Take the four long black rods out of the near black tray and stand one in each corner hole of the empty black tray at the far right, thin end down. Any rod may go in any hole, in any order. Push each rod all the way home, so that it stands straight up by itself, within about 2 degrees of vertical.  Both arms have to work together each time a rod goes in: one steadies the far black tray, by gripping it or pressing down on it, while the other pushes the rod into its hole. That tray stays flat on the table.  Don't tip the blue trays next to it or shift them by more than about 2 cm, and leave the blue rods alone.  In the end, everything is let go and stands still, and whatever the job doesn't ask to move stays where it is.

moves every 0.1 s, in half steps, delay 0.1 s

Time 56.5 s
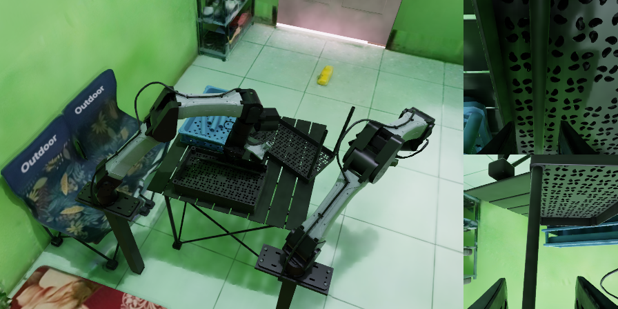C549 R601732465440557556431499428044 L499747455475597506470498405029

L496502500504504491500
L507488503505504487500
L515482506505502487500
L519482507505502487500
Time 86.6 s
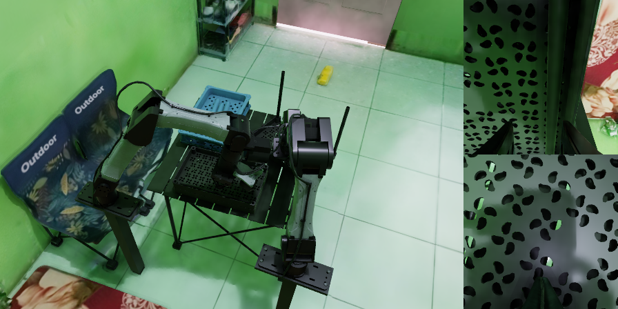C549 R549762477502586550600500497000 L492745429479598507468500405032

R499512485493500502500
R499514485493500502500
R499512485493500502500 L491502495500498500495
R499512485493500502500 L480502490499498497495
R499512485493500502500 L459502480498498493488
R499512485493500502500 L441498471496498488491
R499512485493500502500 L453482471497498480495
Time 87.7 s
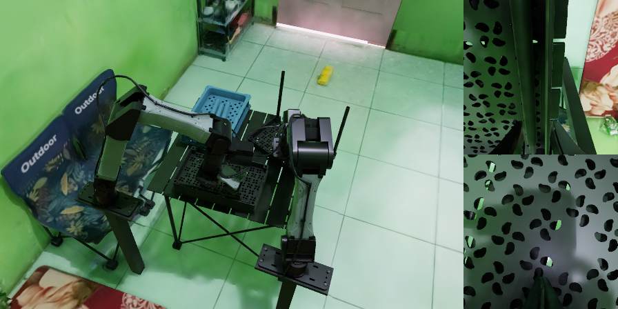C549 R549762477502586550600500497000 L482746427481598507468501405019

R499512485493500502500 L502494484497496492500
R499512485493500502500 L501492486497498492500
R499512485493500502500 L501492486497498492500
R499512485493500502500 L501492487497498492500
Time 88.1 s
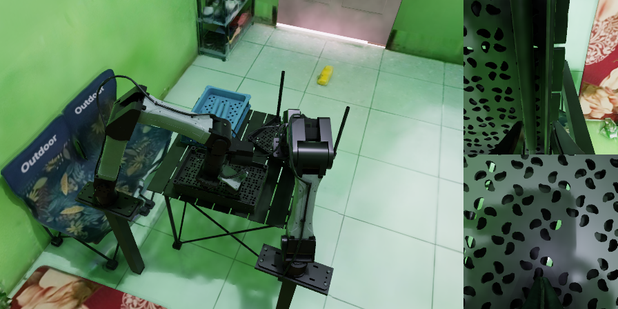C549 R549762477502586550600500497000 L482746426482598507468501405019

R499512485493500502500 L502492490498498495500
R499512485493500502500 L502494494
R499512487493500502500
R499512485493500502500
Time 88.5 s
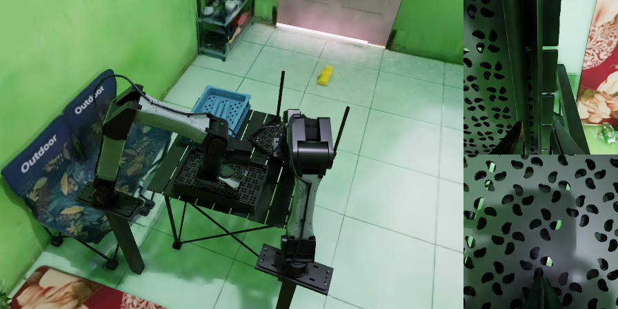C549 R549762477502586550600500497000 L482745425485599505469500405019

R499512485493500502500
R499512485493500502500
R499512487493500502500 L501514498
R499512485493500502500 L501528496498502499500
R499512485493500502500 L500538496
R499512485493500502500 L500544496
R499512487493500502500 L503532497
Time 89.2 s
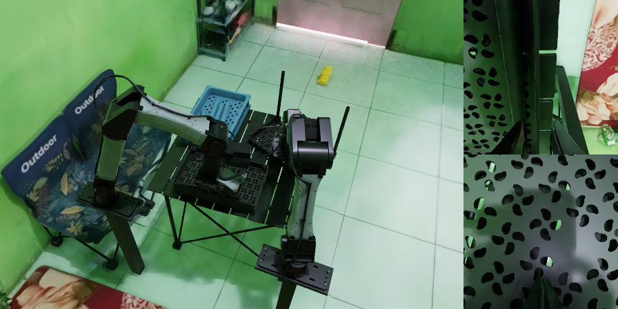C549 R549762477502586550600500497000 L481749424485599505469500405019

R499512485493500502500 L505526498
R499512485493500502500 L503520499499502502490
R499512485493500502500 L498520499500502504490
R499512487493500502500 L496520500500502504493
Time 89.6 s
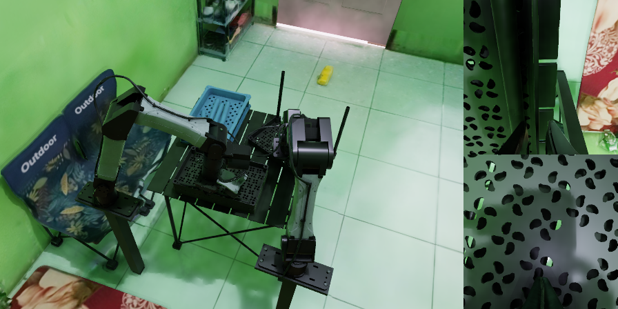C549 R549762477502586550600500497000 L483750424488599505469501405009

R499512485493500502500 L494520500
R499512485493500502500 L494524500
R499512485493500502500 L494526500
R499512487493500502500 L496530500
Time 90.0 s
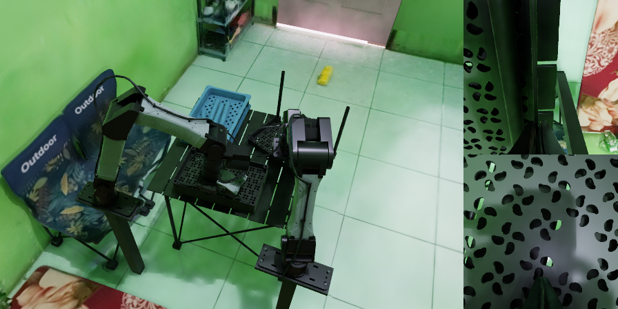C549 R549762477502586550600500497000 L482751424488599505469501405005

R499512487493500502500 L496532500
R499512485493500502500 L497532501
R499512485493500502500 L497532501
R499512485493500502500 L497524501
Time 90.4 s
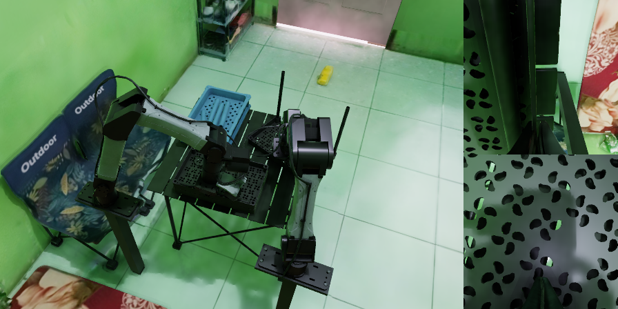C549 R549762477502586550600500497000 L482753424487599505469501405005

R499512485493500502500 L497518501
R499512485493500502500 L496514500500500504506
R499512485493500502500 L496512500500500504506
R499512485493500502500 L496510500500500504514
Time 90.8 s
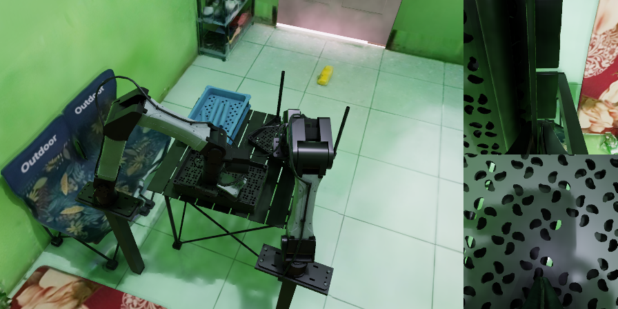C549 R549762477502586550600500497000 L482754424488599505469501405010

R499512485493500502500 L496508500500500504510
R499512485493500502500 L495508502500500504517
R499512485493500502500 L496506500500500504512
R499512485493500502500 L496504500500500504515
